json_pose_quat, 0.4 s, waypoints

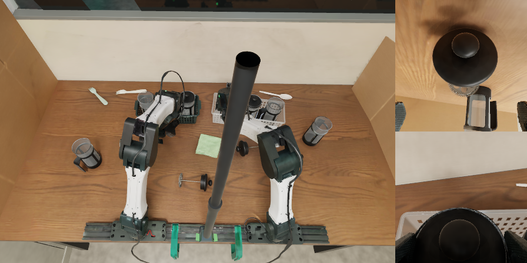R 546 -105 148, 88 -14 -46, -16 -99 1, 71. L 374 256 104, -3 61 -80, -98 -19 -11, 91. Camera -153 43 979, 53 0 -85, 2 -100 1
{"right": {"position": [0.546, -0.105, 0.148], "rotation": [0.044, 0.851, -0.067, 0.519], "gripper": 0.071}, "left": {"position": [0.374, 0.256, 0.104], "rotation": [0.242, -0.743, 0.588, 0.210], "gripper": 0.091}}

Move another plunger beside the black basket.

{"right": {"rotation": [0.043, 0.850, -0.067, 0.521], "gripper": 0.030}, "left": {"position": [0.376, 0.258, 0.105], "rotation": [0.251, -0.742, 0.585, 0.209], "gripper": 0.092}}
